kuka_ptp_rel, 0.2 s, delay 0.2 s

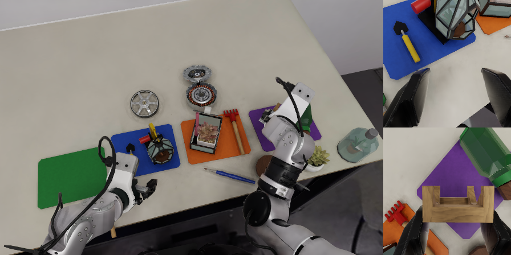R joints -56 9 -49 -1 8 74 -45, 385 -240 81, 53 -40 -75, -73 -67 -16, 54. L joints -23 62 -15 -21 -87 59 14, 295 131 80, 54 -42 -73, -46 -87 16, 57. Camera 68 60 712, 47 -10 -88, -20 -98 0

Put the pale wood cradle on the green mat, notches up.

R: PTP_REL {A1 5.87, A2 -3.85, A3 3.54, A4 -4.78, A5 4.60, A6 2.95, A7 7.81}
R: GRIP(12.2)
L: PTP_REL {A1 -8.45, A2 -0.08, A3 -2.15, A4 2.03, A5 -3.13, A6 6.05, A7 -4.90}
L: GRIP(75.4)
